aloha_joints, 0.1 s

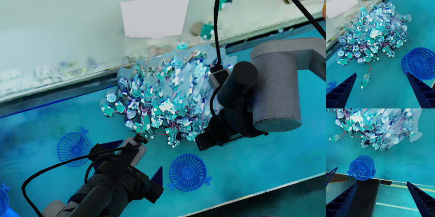R joints -82 -72 77 -125 -94 70 -24, 264 -151 185, -4 15 -99, 9 -99 -15, 103. L joints -5 33 -32 -139 24 74 88, 285 35 127, 43 -51 -74, -77 -64 0, 103. Camera 193 9 1024, 20 -6 -98, -28 -96 0
[-0.085, 0.579, -0.565, -2.433, 0.420, 1.283, 1.540, 1.00, -1.437, -1.257, 1.348, -2.183, -1.638, 1.225, -0.411, 0.99]

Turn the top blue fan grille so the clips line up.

[0.150, 0.536, -0.463, -2.459, 0.196, 1.132, 1.394, 1.00, -1.457, -1.025, 1.333, -2.037, -1.707, 1.295, 0.005, 1.00]
